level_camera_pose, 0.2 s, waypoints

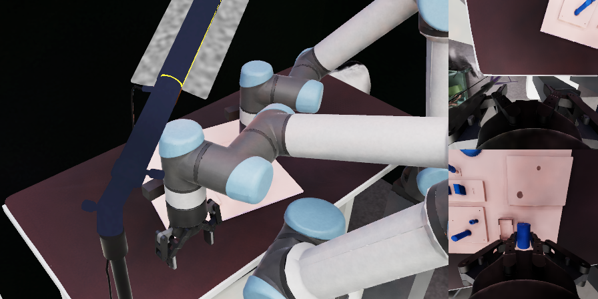R 71 860 1037, 0 100 0, 89 0 45, 30. L -71 775 667, 1 100 0, 75 -1 66, 85. Camera 925, 0 61 79, 100 1 0
R518715509500600500589500545030 L482694417501600500575499566085

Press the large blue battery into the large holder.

R506715505500600500589500545000
